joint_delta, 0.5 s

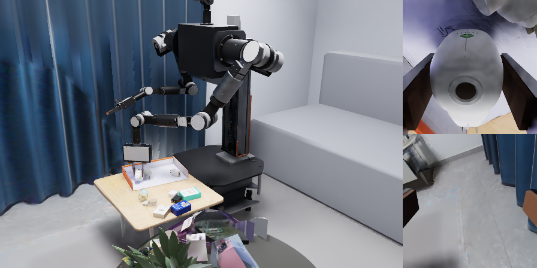R joints 68 -79 -76 -114 32 27 1, 476 -471 249, 93 0 -36, -12 -95 -30, 74. L joints -112 -117 146 -51 -4 84 69, 517 24 44, 1 0 -100, -78 63 -1, 39. Torso joints 406. Base. Camera 1196 1643 898, -52 -78 -34, -83 55 0

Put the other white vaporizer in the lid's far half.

L489509530517469479484513 B500500500
